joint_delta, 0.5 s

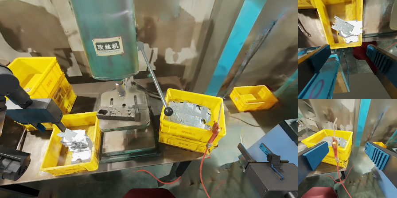R joints 47 -94 81 124 -34 -12 -153, 270 -387 363, 94 1 -33, 1 -100 -1, 74. L joints -123 -76 110 -116 -35 138 -39, 350 394 366, 1 0 -100, 2 -100 0, 74. Torso joints 333. Base. Camera 58 1 882, 66 0 -75, 0 -100 0

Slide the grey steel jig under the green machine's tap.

B517483484
